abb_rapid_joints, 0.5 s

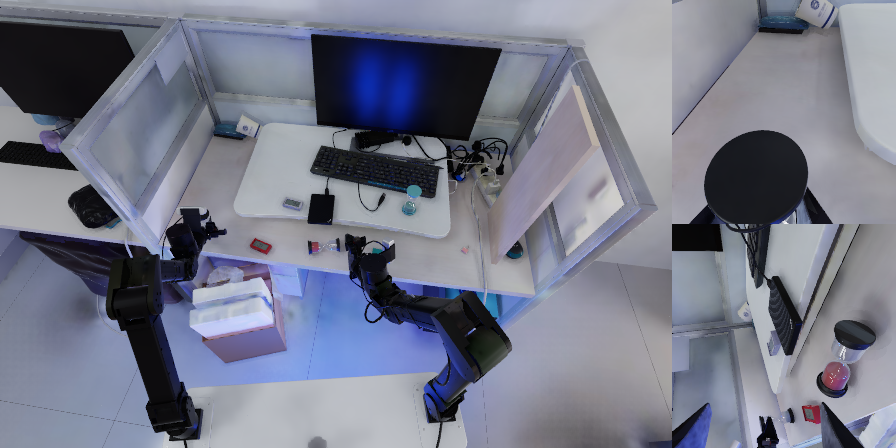R joints 29 91 35 40 11 92, 403 -112 143, 90 31 -32, -30 -11 -95, 64. L joints 5 124 64 44 4 2, 569 339 76, 94 1 -33, 1 -100 -1, 35. Camera -103 -49 989, 57 -3 -82, -6 -100 0
T_ROB_R: MoveAbsJ [28.7,91.2,35.4,39.6,10.6,92.3], vmax, fine, tool0;
T_ROB_R: g_MoveTo 63.6;
T_ROB_L: MoveAbsJ [4.7,124.3,64.0,43.7,4.4,1.8], vmax, fine, tool0;
T_ROB_L: g_MoveTo 34.7;

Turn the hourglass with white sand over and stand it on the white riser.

T_ROB_R: g_MoveTo 63.4;
T_ROB_L: MoveAbsJ [-2.2,109.4,57.2,34.4,0.0,-12.2], vmax, fine, tool0;
T_ROB_L: g_MoveTo 19.8;
